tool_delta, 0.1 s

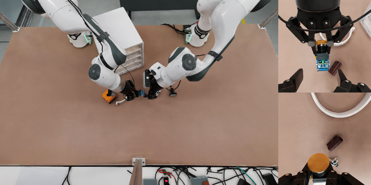R -37 780 270, 45 89 1, -2 0 100, 33. L 30 732 271, -45 89 0, -1 0 100, 71. Camera 933, -2 94 34, 100 2 0

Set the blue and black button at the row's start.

R501500501500500500467 L500499499501500500499
